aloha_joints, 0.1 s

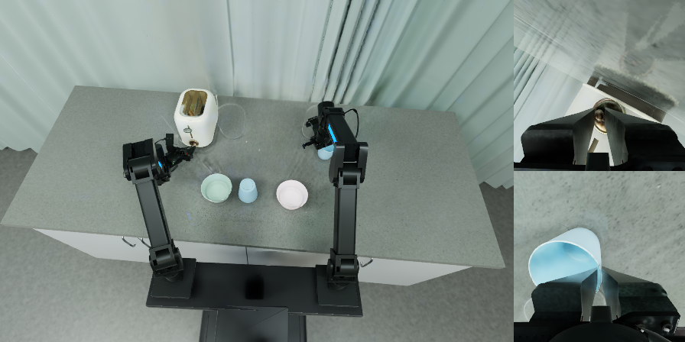R joints 2 145 122 -56 3 -21, 525 -246 78, 15 -5 -99, -39 92 -11, 4. L joints 19 147 70 48 51 -7, 519 296 41, 77 -55 -34, 36 80 -48, 11. Camera -155 -8 1072, 49 2 -87, 5 -100 0
[0.331, 2.565, 1.220, 0.841, 0.888, -0.123, 0.13, 0.030, 2.535, 2.132, -0.977, 0.055, -0.371, 0.05]

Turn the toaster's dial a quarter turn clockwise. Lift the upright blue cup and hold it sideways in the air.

[0.300, 2.559, 1.155, 0.972, 0.773, 0.001, 0.00, 0.031, 2.496, 2.162, -1.046, 0.012, -0.349, 0.00]
